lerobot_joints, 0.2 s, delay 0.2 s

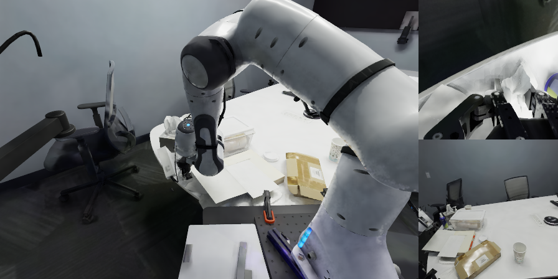R joints 53 64 -21 -109 -37 193 153, 502 375 23, 36 13 -93, 87 32 38, 30. Camera -267 304 670, 86 -5 -51, -6 -100 0
{"j1.pos": 53.5, "j2.pos": 63.7, "j3.pos": -21.2, "j4.pos": -108.5, "j5.pos": -37.1, "j6.pos": 192.8, "j7.pos": 153.3, "grip.pos": 34}

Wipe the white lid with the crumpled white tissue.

{"j1.pos": 45.9, "j2.pos": 61.6, "j3.pos": -15.7, "j4.pos": -104.8, "j5.pos": -39.3, "j6.pos": 187.5, "j7.pos": 149.2, "grip.pos": 0}
